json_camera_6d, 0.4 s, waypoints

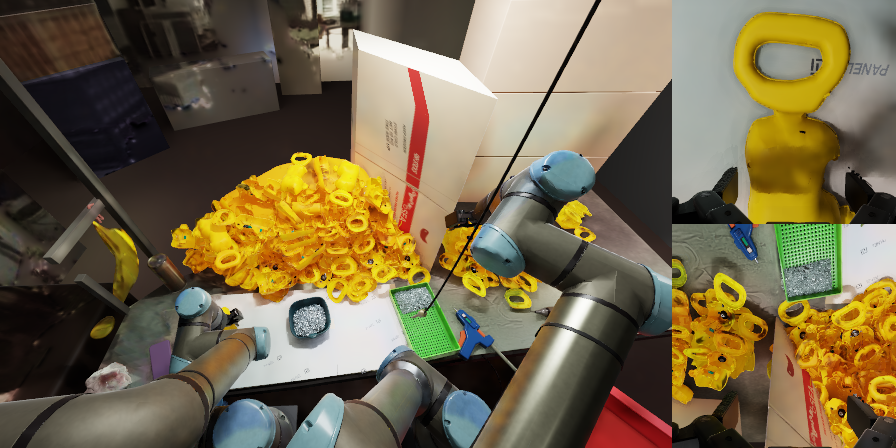R 332 5 698, 2 24 97, -100 4 1, 88. L -378 358 935, -9 54 83, -84 41 -36, 87. Camera 943, -2 -69 -73
{"right": {"position": [0.332, 0.005, 0.698], "rotation": [0.034, 0.970, -0.241, -0.999, 0.037, 0.007], "gripper": 0.088}, "left": {"position": [-0.378, 0.358, 0.935], "rotation": [0.537, 0.733, -0.417, -0.838, 0.409, -0.361], "gripper": 0.087}}

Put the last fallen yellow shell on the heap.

{"right": {"position": [0.332, 0.005, 0.698], "rotation": [0.034, 0.970, -0.241, -0.999, 0.037, 0.007], "gripper": 0.088}, "left": {"position": [-0.378, 0.364, 0.941], "rotation": [0.537, 0.733, -0.418, -0.838, 0.409, -0.361], "gripper": 0.084}}
